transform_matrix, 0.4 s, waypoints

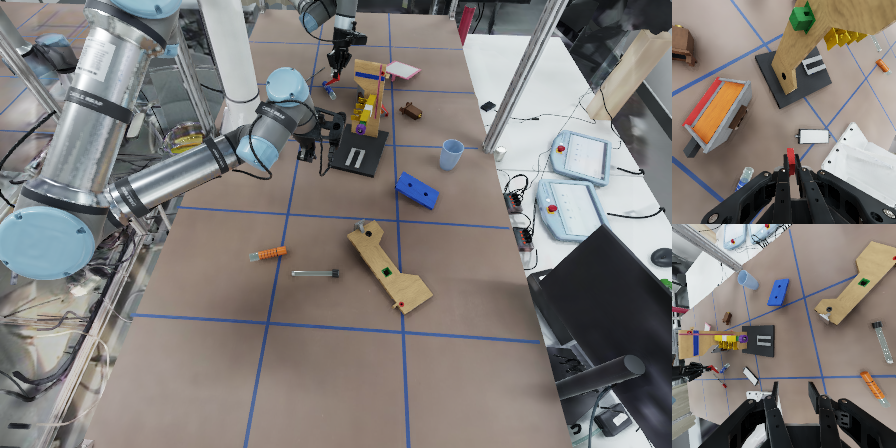R 316 -418 344, 10 44 -89, -20 -87 -45, 49. L 343 201 183, -13 -34 -93, -62 -71 34, 11. Camera 414 -1141 1008, -3 58 -82, 100 6 0
right matrix: 0.976 -0.198 0.095 0.316 -0.220 -0.870 0.441 -0.418 -0.004 -0.451 -0.892 0.344; gripper: 0.049
left matrix: 0.774 -0.619 -0.133 0.343 -0.623 -0.707 -0.335 0.201 0.113 0.342 -0.933 0.183; gripper: 0.011

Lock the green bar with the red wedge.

right matrix: 0.975 -0.199 0.099 0.317 -0.223 -0.868 0.443 -0.417 -0.002 -0.454 -0.891 0.344; gripper: 0.048
left matrix: 0.352 -0.936 -0.034 0.420 -0.742 -0.257 -0.619 0.157 0.570 0.243 -0.785 0.251; gripper: 0.000
